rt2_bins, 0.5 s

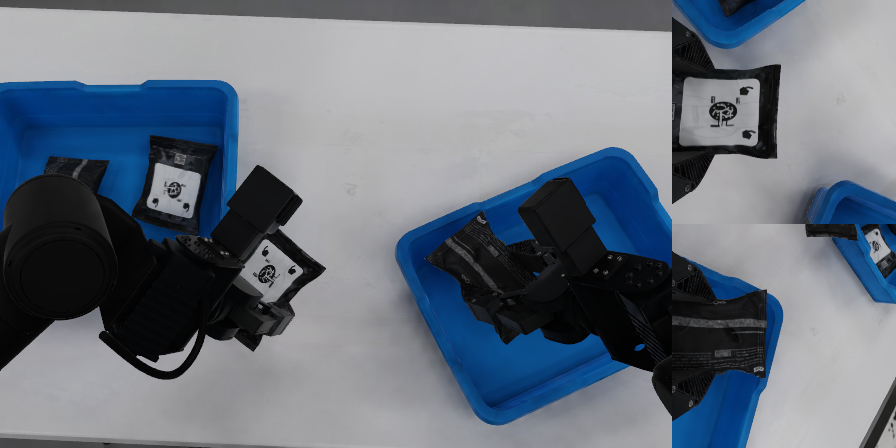R 417 -170 113, 42 41 -81, 70 -71 0, 55. L 392 85 92, 33 -20 -92, -59 -81 -3, 67. Camera 134 -16 908, 39 2 -92, 5 -100 0

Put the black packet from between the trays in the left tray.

0 128 128 128 128 128 128 220 140 144 139 129 127 128 193
